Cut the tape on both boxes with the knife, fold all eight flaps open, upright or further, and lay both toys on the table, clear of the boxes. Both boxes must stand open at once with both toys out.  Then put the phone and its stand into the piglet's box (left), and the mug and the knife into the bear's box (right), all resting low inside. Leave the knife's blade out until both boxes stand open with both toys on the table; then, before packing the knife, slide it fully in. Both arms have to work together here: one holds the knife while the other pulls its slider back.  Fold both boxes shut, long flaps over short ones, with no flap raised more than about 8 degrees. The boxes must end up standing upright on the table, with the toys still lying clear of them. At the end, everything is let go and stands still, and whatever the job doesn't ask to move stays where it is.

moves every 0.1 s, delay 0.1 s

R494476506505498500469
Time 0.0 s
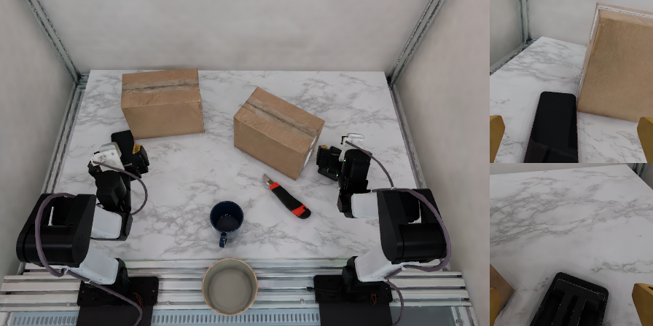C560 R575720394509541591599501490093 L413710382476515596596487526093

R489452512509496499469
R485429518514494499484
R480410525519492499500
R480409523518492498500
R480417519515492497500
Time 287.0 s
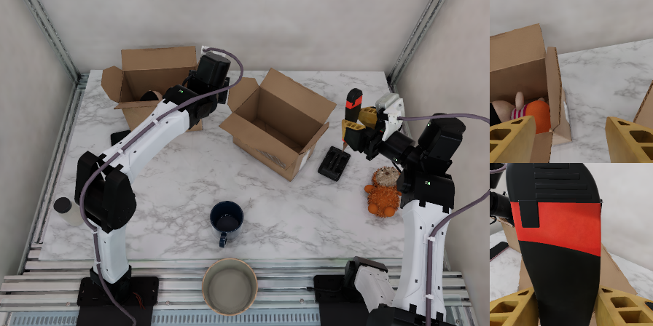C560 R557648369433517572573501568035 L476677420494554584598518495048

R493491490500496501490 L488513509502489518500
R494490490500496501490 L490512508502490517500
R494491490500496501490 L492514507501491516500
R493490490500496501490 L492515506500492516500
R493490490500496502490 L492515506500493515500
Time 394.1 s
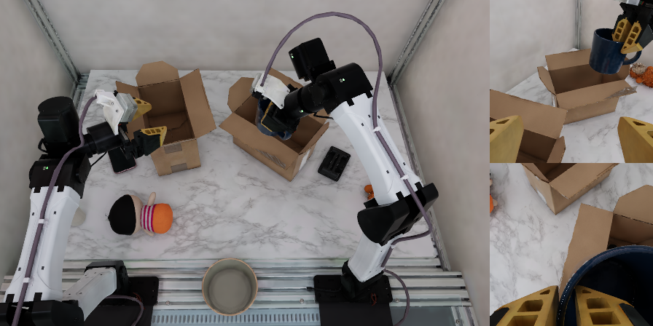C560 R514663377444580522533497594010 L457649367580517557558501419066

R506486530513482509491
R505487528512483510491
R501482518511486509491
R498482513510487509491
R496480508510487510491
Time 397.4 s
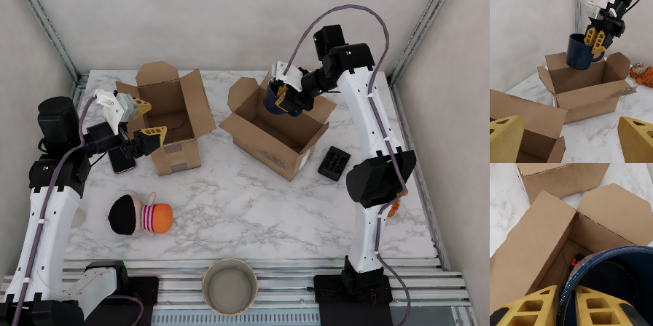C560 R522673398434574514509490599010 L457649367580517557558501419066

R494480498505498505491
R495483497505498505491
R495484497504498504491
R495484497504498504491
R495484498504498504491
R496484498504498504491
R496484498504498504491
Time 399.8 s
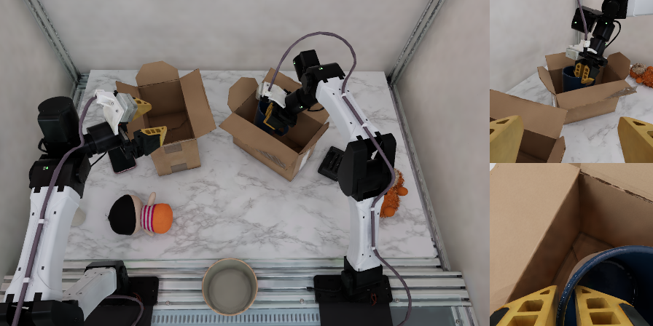C560 R516702401436577501513510599010 L457649367580517557558501419066

R488520510495506498491
R490514509499505497491
R493514510501504496491
R496517508501504495491
R497515506500503496491
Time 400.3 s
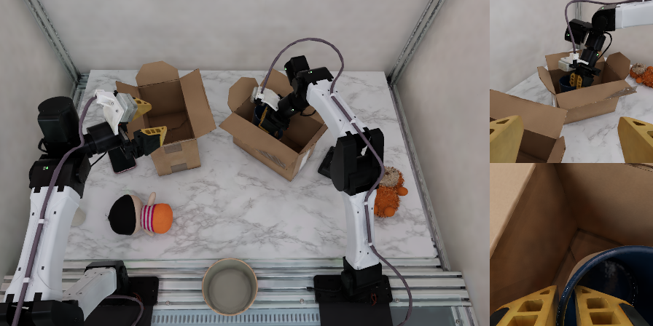C560 R514709404438579499519516597010 L457649367580517557558501419066

R498518504499503495491
R500520503498502495491
R500519502498502495491
R501519502498502495491
R501517502499502496491
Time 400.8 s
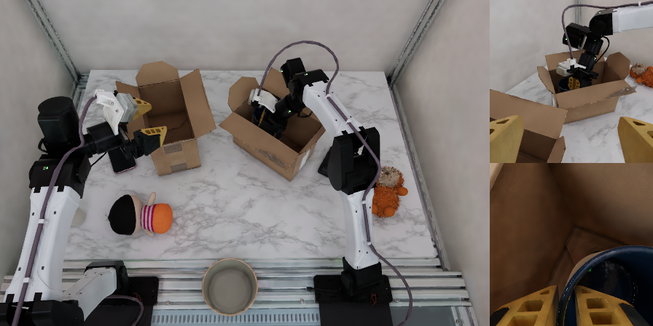C560 R513713405441581500520515597010 L457649367580517557558501419066

R500516501499503496491
R500515501499503496491
R502510500499502497491
R503504499
R503504499
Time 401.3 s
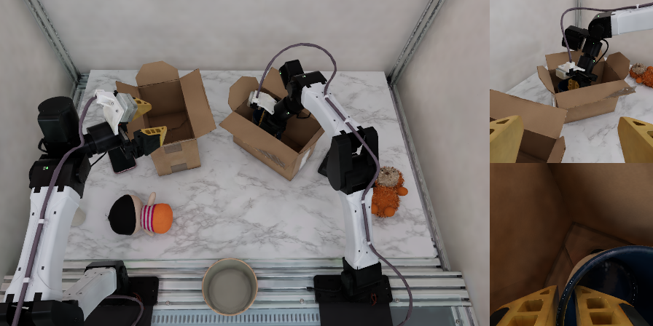C560 R513715405443582500521514597010 L457649367580517557558501419066

R503504499
R503504499
R503504499
R503504499
R503504499
R503504499
R503504499
R502504499
R502504499
R502503499
R502503499
R502503499
R502503499
R502503499
R502503498
R502503498
R501503498
R501503498
R501503498
R502503498
R501503498
R501503498
R501503498
R502503498
R502503498498500500514 L492502513494494500525
R501503498498500500513 L484504526489488500525
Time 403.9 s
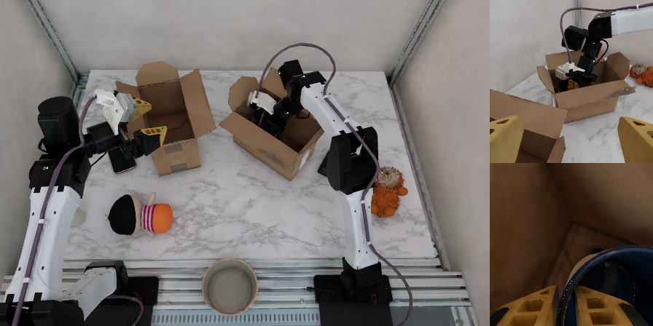C560 R513715405444583501522514597010 L457649367580517557558501419071

R501502498498500500511 L484503526489488500513
R500502498 L479505529486484500500
R499501498 L474506530484481501500
R499501498 L477504525486484500500
R500487497499498505500 L473507527484482501500
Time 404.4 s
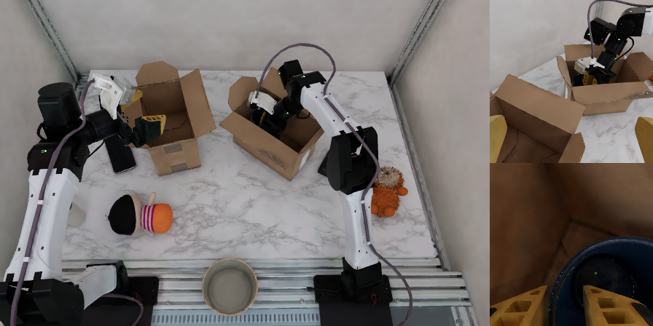C560 R513716405445583501523513596022 L451650377572525565569492428090

R501472496500498509500 L469510527482480500500
R501473497500498509500 L475507522486484500500
R501464494501497511500 L471510522484482501500
R501455492501496513500 L468512522482480501500
R503449488503495513500 L461511526481477502500
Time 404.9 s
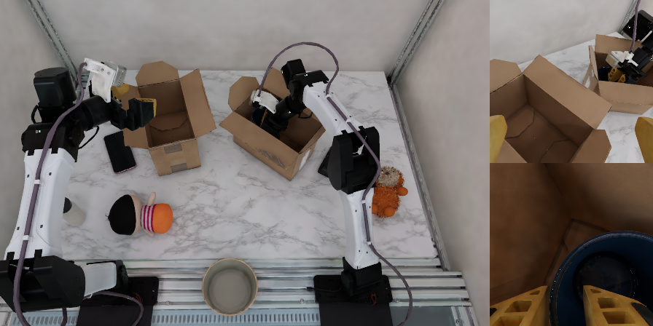C560 R514714405442582499523517596022 L442653386559537572581482443090

R505443486506493513500 L458514526480475502500
R506440490514492510500 L457518522479475502500
R505439493521490507500 L457519519479475502500
R504443486519490504500 L455520516479475503500
R505450480515490502500 L454521514479475503500
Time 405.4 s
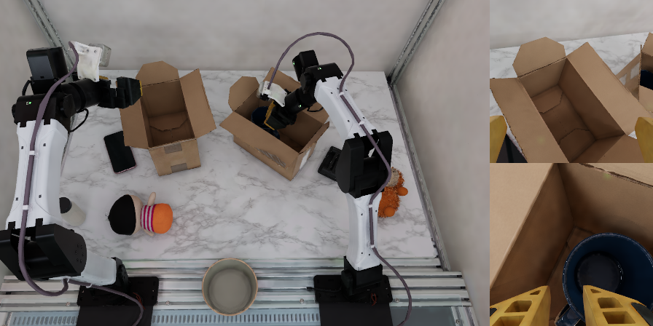C560 R518701403438578504518509598022 L428656396538554575593476471090

R504453481514490503500 L453524512479475504500
R504455480512490505500 L453527509479475504500
R504453482512491507500 L453531506479476504500
R505450483512492508500 L453533505479476505500
R503458485509493508500 L464526501484482503500
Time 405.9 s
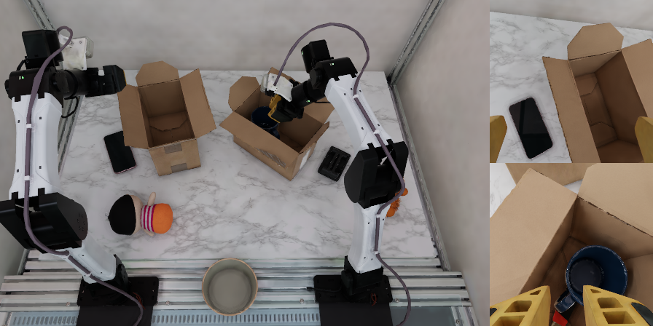C560 R519687401436575513511493599022 L412664402515571569597478501090

R501458485507495508500 L465527499484482504500
R500456485505497508500 L463528498483482504500
R499458486505498508500 L467523500486484504500
R498463489506497507500 L464530499485484504500
R496471490505496506500 L464535496483483504500
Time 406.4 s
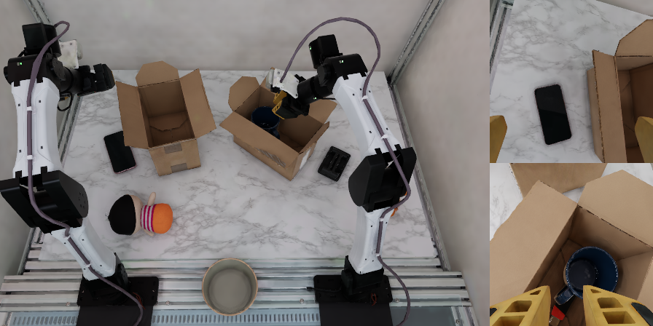C560 R521681399434574515510489599022 L401672404501582558596483522090

R495477492504496505500 L466530496485485504500
R495478492504496505500 L467535497484486503500
R495479492504496505500 L469539495484488502500
R495480492504496505500 L475535495486490502500
R495480492504496505500 L484540494486495499500
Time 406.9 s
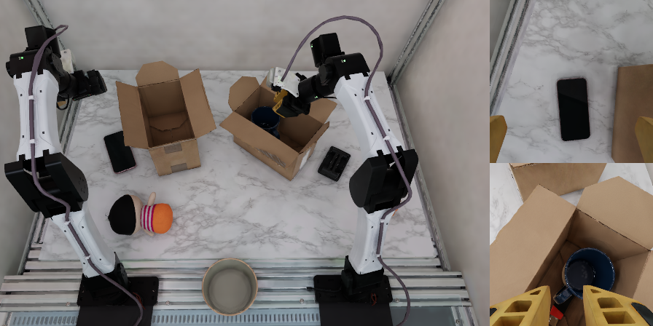C560 R521679399434573516510488599022 L391684405492589544593490536090

R495480492503496505500 L492543495486499496500
R495480492504496505500 L495539495488501495500
R495480492504496505500 L497545498488500495500
R495480492504496505500 L500547500489500496500
R495480492504496505500 L502541500491500497500
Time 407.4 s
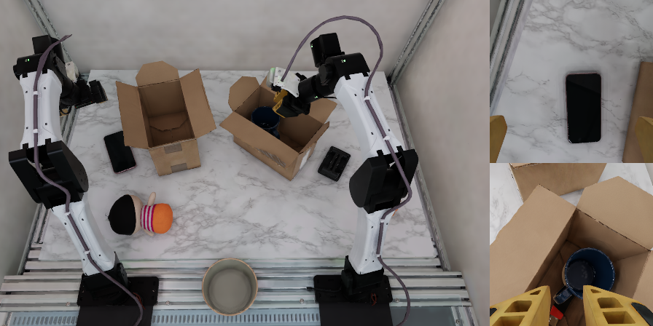C560 R521679399434573516510488599022 L388696405493594533592493539090

R495480492504496505500 L507546500491499498500
R496480492503496505500 L511548502492498500500
R497482493503497504500 L510541503494498501500
R498487495502498503500 L515543504494497502500
R499493496 L513543504493496502500
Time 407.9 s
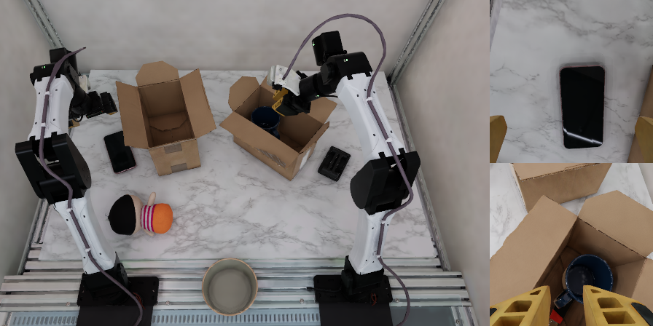C560 R520676398431571516509486599022 L392710405496597525592493539090

R499496497 L509538502494495502500
R499497498 L507538501494496503500
R499497498 L504536498494496503500
R499497498 L503533498495496503500
R499497498 L502531498495497503500
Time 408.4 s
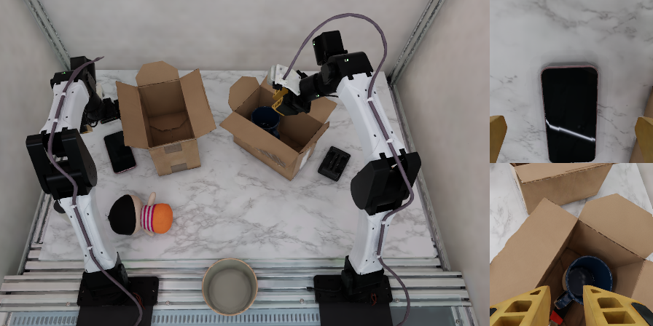C560 R520675398431570516509486599022 L397719407495598521591496540090

R499497498 L501529497495497503500
R500497498 L500527497495498503500
R500497498 L500525496495498503500
R499497498 L500525495495498503500
R499497498 L500523495495498502500
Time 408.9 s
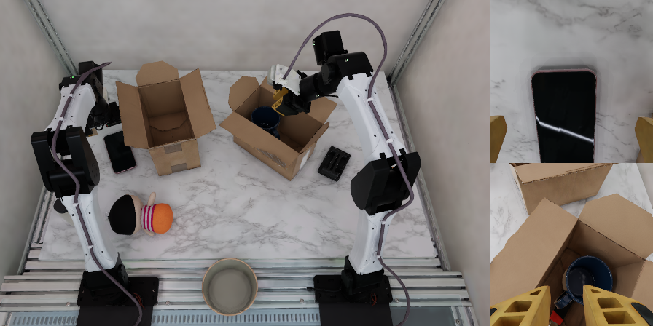C560 R520675398431570516508486599022 L398724407494598520591497541090

R499497498 L499520495495498502500
R499497498 L498518495495498502500
R500497498 L497514493495498501500
R500497498 L496511492495498501500
R500497498 L496511492495498501500
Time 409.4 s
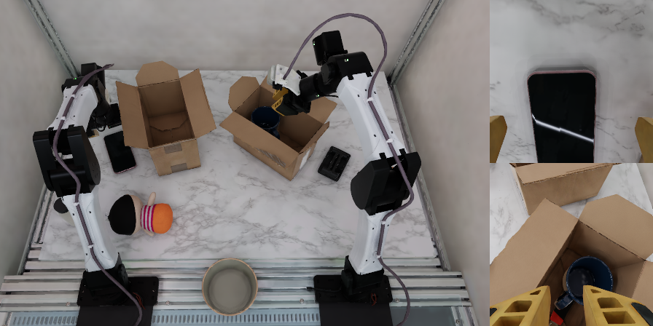C560 R520675398430570516508486599022 L399726407494598520591498541090

R500497499 L496511492495499501500
R500497499 L497511492495499501500
R500497499 L497511492495499501500
R500498499 L497511492495499501500
R500498499 L497511492495499501500
L497511492495499501500
L497510493496499501500
L498510493496499500500
L499507493496499500500
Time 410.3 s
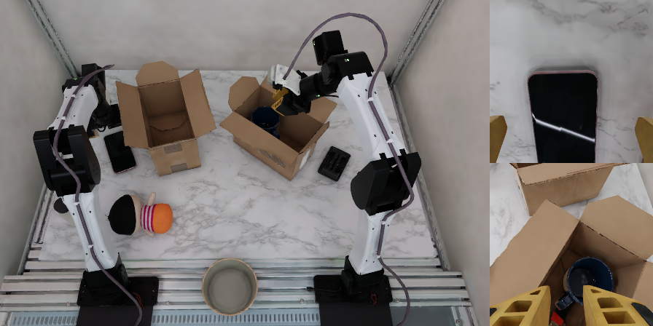C560 R520675397430570515508486599022 L399727407493598519591498541090

L499506494497499500500
L499505494497499500500
L499505495
L499505495
L499505495
L499505495
L499504495
L499504495
L499504495
L499504495
L499504495
L499504496
L499504496
L499503496
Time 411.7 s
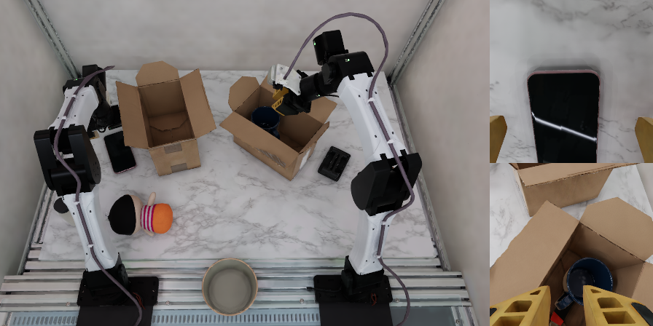C560 R520674397430570516508486599022 L399728407493598518591499541090

L500502496
L500501496
L500501496
L500501497
L500501497
L498503496
L497506494500498500500
L496508493
L494507495501497500500
L492499503505497501500
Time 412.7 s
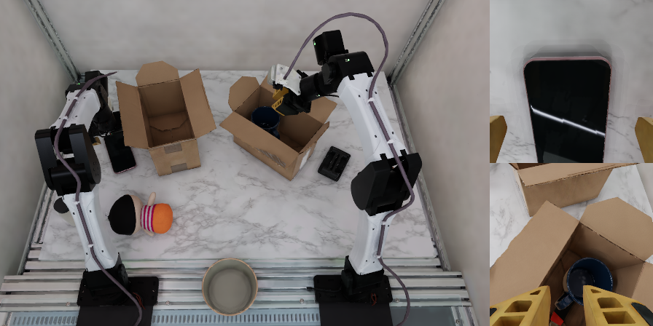C560 R520674397430570516508486599022 L399732403494599512591500541090

L492497507507497501500
L494497506507497501500
L495496507507498501500
L495494508507498502500
L494491510507498502500
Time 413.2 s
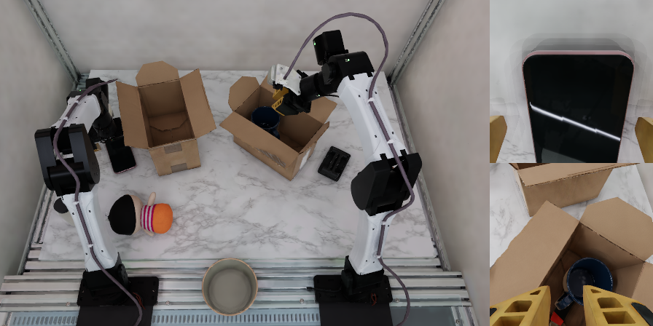C560 R520674397430570516508486599022 L398737400494599511590501543090

L494491510507498502500
L495493509507498501500
L495496508506499501500
L495497508505499501500
L495497509505499501500
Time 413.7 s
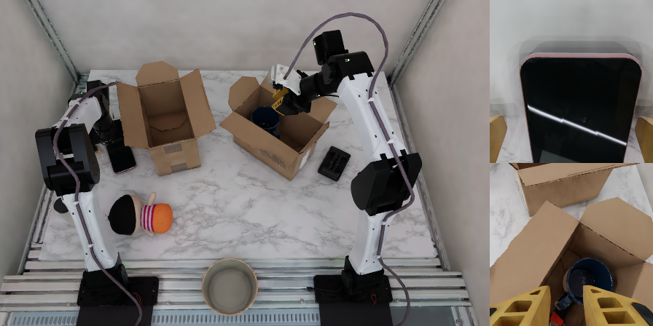C560 R520674397430570516508486599022 L398739400493599512590501543090

L496498509505499501500
L496501508504499500500
L496504507504499500500
L496506507503499500500
L496507506503499500500
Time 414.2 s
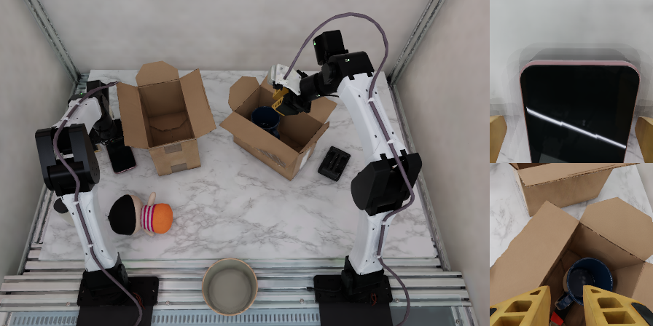C560 R520674397430570516508486599022 L398740401493599513590501543090

L497508506503499500500
L500500500500500500500
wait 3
L500500501500500500460
L500500501500500500460
L499500501500500500460
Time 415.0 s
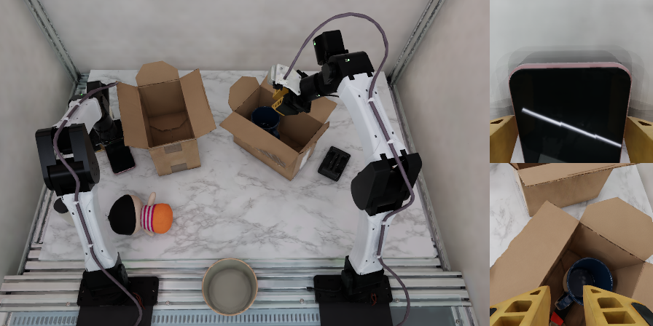C560 R520674397430570516508486599022 L398740401493599514590500543072

L499500501501500500460
L499500501500500500460
hold
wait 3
R489490494499505506526 L500485500
R478479489498509513526 L502470498
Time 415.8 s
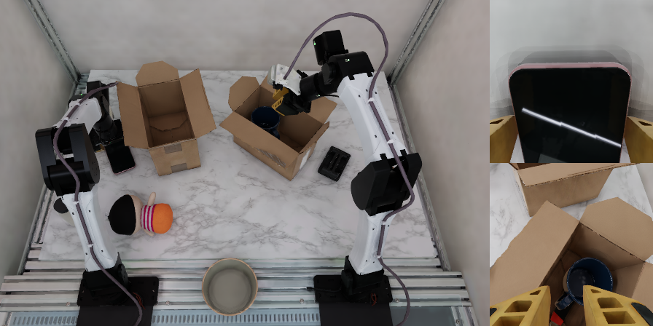C560 R520674397430570516508486599028 L398740401493599514590500543073

R474465484499514518514 L503458497
R470450484502516521500 L503447498
R475445486504518523500 L496435500506500499490
R480446489504520523500 L490425499509500497490
R482451488502519524500 L488416497511501497490
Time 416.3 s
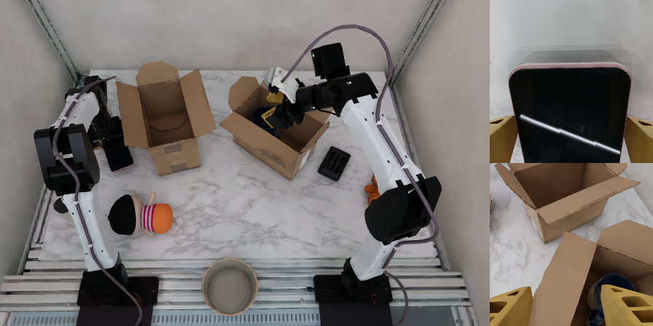C560 R513665386422558524525494597047 L398734400494599509590501544073

R486462498502515519500 L490425499511502498490
R487463497502514519500 L492424498511504498490
R488465497502514520500 L497427496511506500490
R487467490500514522500 L498424495511506501490
R489466494502513520500 L498429495512506502490
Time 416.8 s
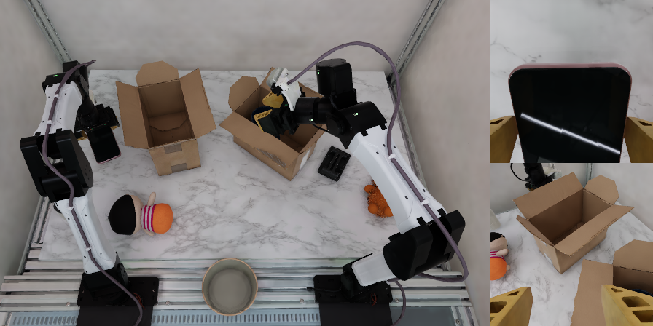C560 R509656376416542533539506592047 L392718399493599514589500545073

R489465497502513521500 L498424497514506504490
R489468498501513522500 L499422497516506506490
R490474500501511519500 L501429497515505505490
R489476500500511520500 L504426498517505506490
R488475500499511522500 L507423498519504506490
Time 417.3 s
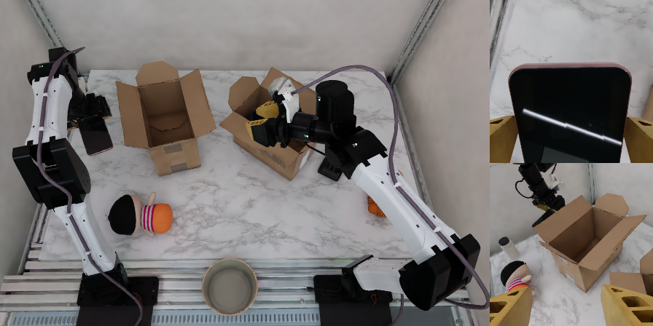C560 R504652368412528537544521587047 L391703398491597522591499542073

R489478501500510520500 L507429499518504506490
R488480501498510521500 L507424499520503507490
R487481502498510523500 L507421501522501508490
R488482502498509521500 L506426500521501507490
R485487502496509522500 L505422499522500507490
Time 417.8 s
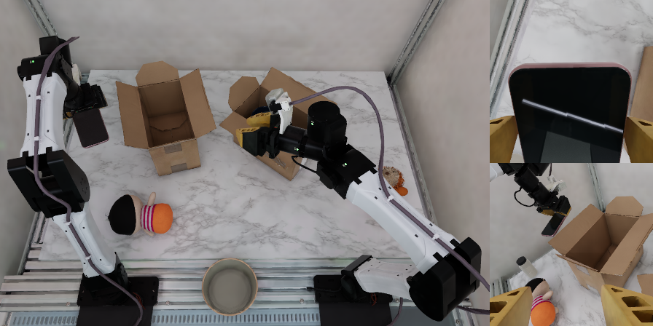C560 R499654363410518539543538582047 L392689398486594533591499541073

R483490504495510523500 L504418499523499507490
R488488505497509519500 L504429499520499506490
R492484508499509516500 L504437497518499505490
R498476513503508513500 L517442493519498499490
R500478512505507510500 L530442492521497494490
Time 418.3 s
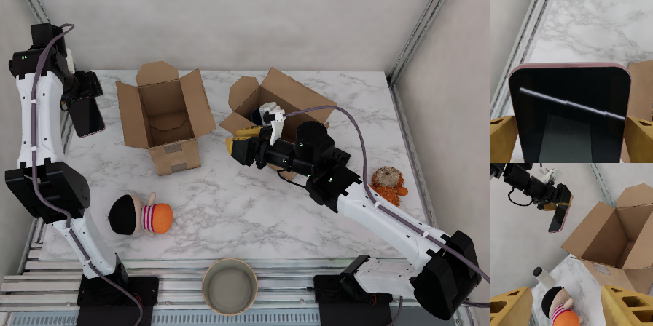C560 R493658360409510541540553575047 L393677400481588543591499541073

R501483511505506507500 L537440491523496491490
R501486511504506506500 L543441491524496487490
R501487511504505505500 L544444493525495484490
R501487511504505505500 L539449497524496484490
R501487511504505505500 L543451498524495482490
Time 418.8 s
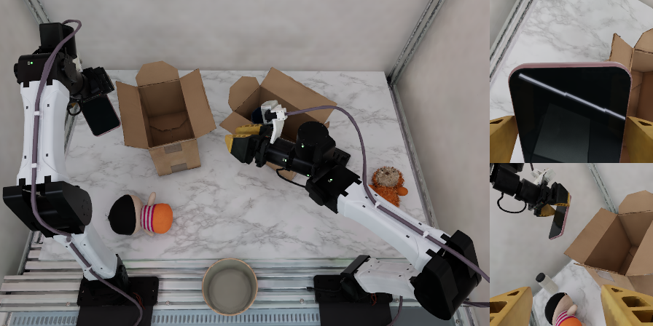C560 R493656360410508542539553575047 L405669395486585551588486546073

R500487510504505505500 L545450498524494481490
R500487510504505505500 L539452498523495483490
R500488510504505505500 L541452497523495481490
R500489510504505505500 L543453496523493479490
R500489509503504505500 L536456498522494482490
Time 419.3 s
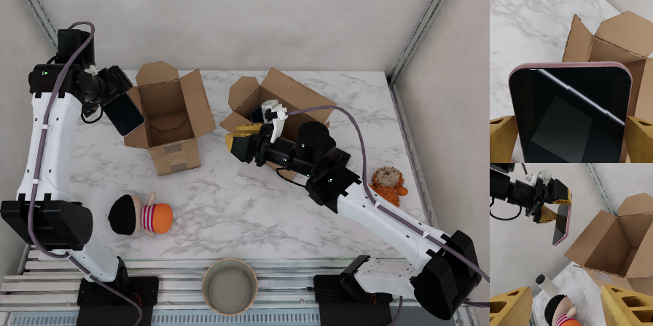C560 R493655361410506543539553575047 L420666393495581558580468551073

R500491509503504504500 L539457497522493480490
R500492509503504504500 L539457497522491478490
R500492508503504504500 L544459495522490475490
R500492508503504504500 L548458494523490473490
R500492508503504504500 L547457493523489471490
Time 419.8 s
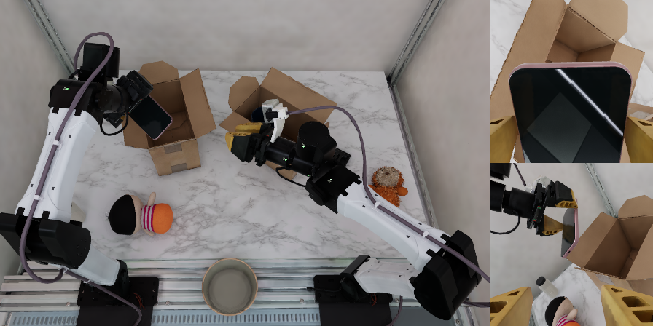C560 R493655361410506543539553575047 L436667389505578563567451556073

R500492509503504503500 L544456493523488470490
R500493509503504503500 L529453499522490476490
R500493509503504503500 L526452499521491476490
R500493509503504503500 L524451499521492476490
R500493509503504503500 L524453495520493477490
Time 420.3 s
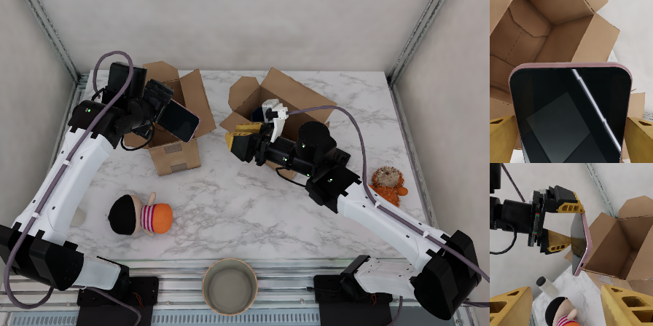C560 R493655361410505543539553575047 L451668385514571569548434558073

R500493508503504503500 L524452493520495478490
R500493507502503503500 L519449496520495480490
R500494505502503503500 L515449498519495481490
R500494504502502503500 L512450499518496483490
R500495503501502502500 L511452499518497484490
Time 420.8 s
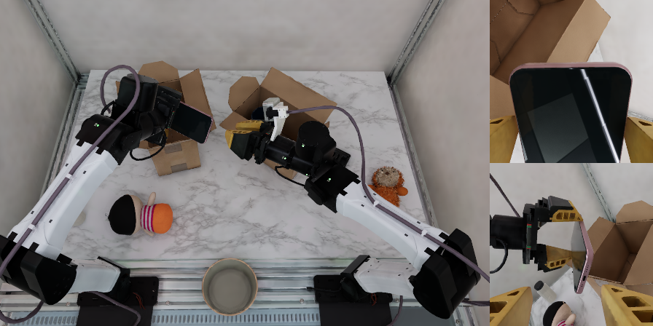C560 R493654362411504545540553575047 L458667382520566572534426558073

R500497503 L510453498518497485490
R500498503 L510453497518498485490
R500498502 L508452498518498487490
R500498502 L505453501516499489490
R500498502 L502455502515500491490
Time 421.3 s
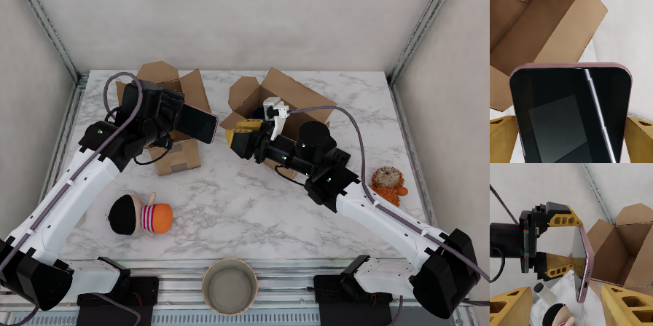C560 R494653363411503546540553575047 L461667380522564574527423558073

R500498502 L501456502515500492490
R500498502 L502456502515501492490
R499498502 L503456502515501492490
R499498502 L503456502515501492490
R499498501 L503456502515501492490
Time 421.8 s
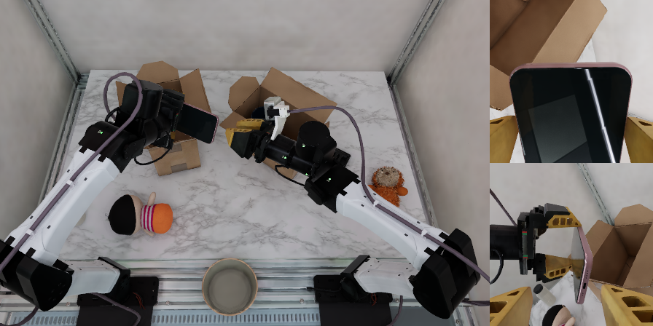C560 R494653363412503546541553574047 L461667380523563574527423558073

R499498500 L503456502515501492490
R499498500 L503456502515501492490
R499498500 L503457502515501492490
R499498500 L504462503513501493490
R499498500 L504472504510501494490
